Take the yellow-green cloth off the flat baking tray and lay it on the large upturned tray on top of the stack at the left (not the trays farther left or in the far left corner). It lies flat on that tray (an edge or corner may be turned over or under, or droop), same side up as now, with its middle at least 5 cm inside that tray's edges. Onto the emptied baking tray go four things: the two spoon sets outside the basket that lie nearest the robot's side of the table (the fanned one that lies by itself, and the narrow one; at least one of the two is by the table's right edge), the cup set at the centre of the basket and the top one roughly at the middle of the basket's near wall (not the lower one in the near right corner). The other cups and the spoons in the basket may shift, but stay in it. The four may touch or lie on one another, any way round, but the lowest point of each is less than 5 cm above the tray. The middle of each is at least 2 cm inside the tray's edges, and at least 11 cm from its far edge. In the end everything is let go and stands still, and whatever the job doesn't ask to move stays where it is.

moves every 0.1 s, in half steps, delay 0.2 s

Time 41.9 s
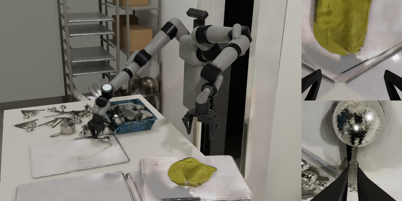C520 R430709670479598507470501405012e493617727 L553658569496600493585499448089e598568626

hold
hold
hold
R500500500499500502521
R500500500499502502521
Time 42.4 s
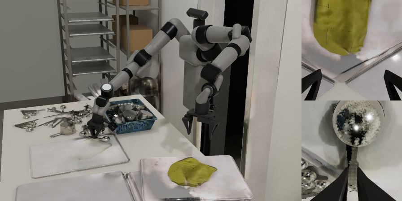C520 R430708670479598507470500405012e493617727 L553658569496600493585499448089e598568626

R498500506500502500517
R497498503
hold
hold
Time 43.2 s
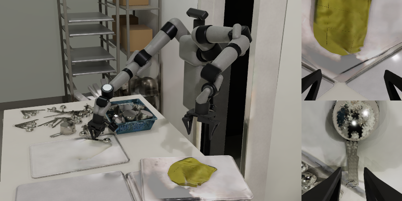C520 R431709670479598507470500405031e492615729 L553658569496600493585499448089e598568626

R497398508
R476362519
R469364531502506507500
R480390561503504503500
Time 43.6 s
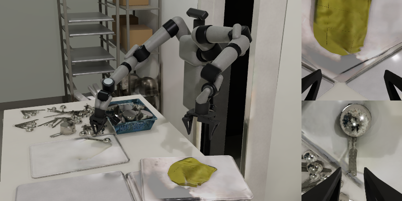C520 R432689670480598505471499404031e489606738 L553658569496600493585499448089e598568626

R487406582
R483438615502502501511
R480464634502500501511
R483486639502500501513
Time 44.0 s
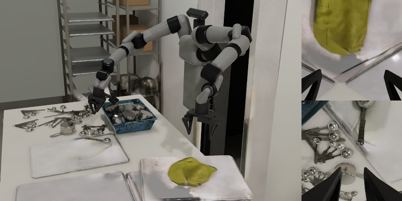C520 R431674683480598505472499404035e486594753 L553658569496600493585499448089e598568626

R489496634500498500508
R494500630501496498511
R493498629501498498508
R491496629500498500511
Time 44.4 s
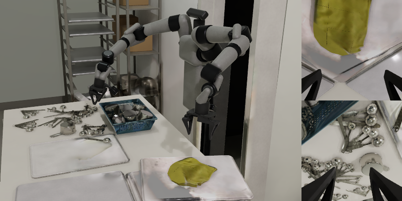C520 R430673709481598506474501403050e489587773 L553658569496600493585499448089e598568626

R494498630500496500508
R494500630500496500510
R493498629500498500507
R493498628500498500511
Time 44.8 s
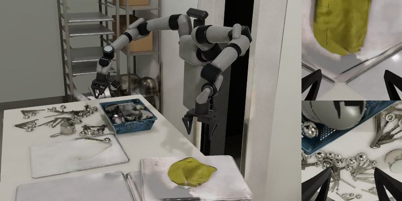C520 R429672735482598504476500403063e495582786 L553658569496600493585499448089e598568626

R493500628502496501508
R493508634502498501511
R499514636503498499508
R506538622501498498510
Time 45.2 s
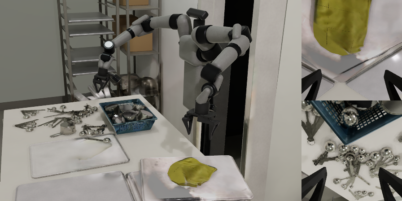C520 R428671758481598503480499402076e501580795 L553658569496600493585499448089e598568626

R509560603501498498507
R514580571
R516590549
R516598527
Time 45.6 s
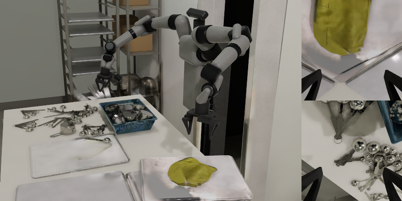C520 R430684781482598503481500402085e503584799 L553658569496600493585499448089e598568626

R516602521
R511566500
R505526493
R492500497
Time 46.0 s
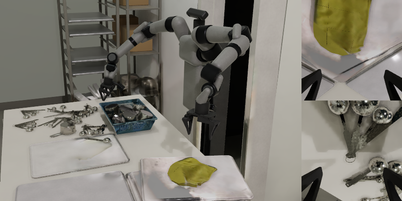C520 R434700785484599504480500402085e501590799 L553658569496600493585499448089e598568626

R488496498
R490498498
R490498498
R492498497
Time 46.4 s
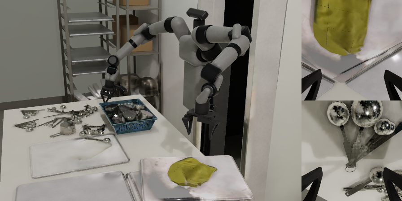C520 R433700785483599504480500402085e501591799 L553658569496600493585499448089e598568626

R497500497
hold
hold
hold
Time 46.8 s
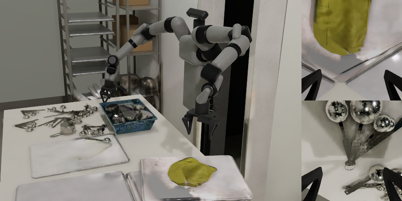C520 R433700785483598504480500402085e500592798 L553658569496600493585499448089e598568626

R494522500
R487544500
R494550498
R508548495
R503532497
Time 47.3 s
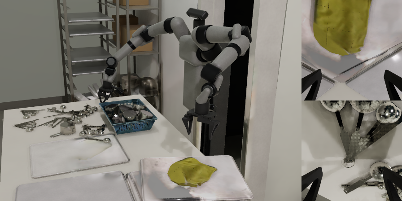C520 R430706785482598504481500402085e498596796 L553658569496600493585499448089e598568626

R500522500
R502516501
R504516501
R502514501
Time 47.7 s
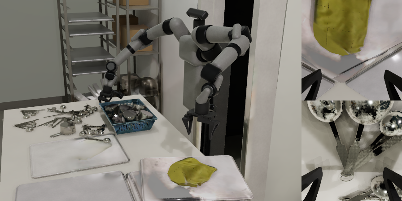C520 R430709784482598504481500402085e497599795 L553658569496600493585499448089e598568626

R502512501
R502508501500500500460
R502504501500500500460
R502502501500500500460
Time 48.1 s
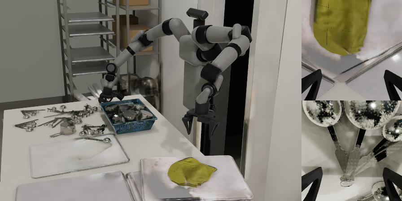C520 R430711784482598504481500402061e497601794 L553658569496600493585499448089e598568626

R500500500500500500460
R502502501500500500466
R503504503501500498482
R506504502
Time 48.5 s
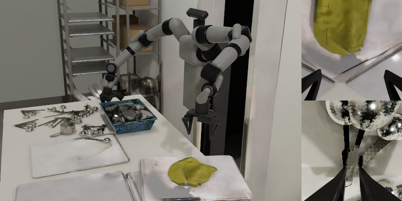C520 R429711784481598503481499402000e496601794 L553658569496600493585499448089e598568626

R506504502
R506502502
R506502502
R506502502
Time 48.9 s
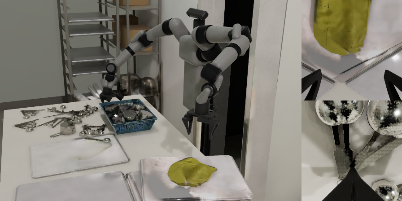C520 R429711784481598503481499402000e496601794 L553658569496600493585499448089e598568626

R506502502
R504502501
hold
hold
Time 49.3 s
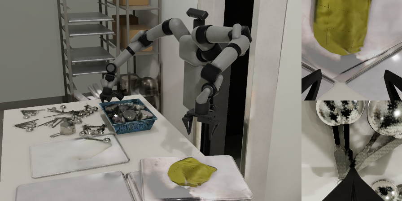C520 R429711784481598503481499402000e497601794 L553658569496600493585499448089e598568626

R502490501
R502480501
R506480502500504496540
R509486505498510493540
R504488506498512493540
R504488506497512490540
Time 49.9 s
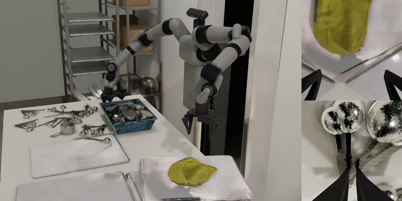C520 R434711784488599503478500402036e497600795 L553658569496600493585499448089e598568626

R500486506496514492540
R500488504498514493528
R497492501499508497512
R489496500
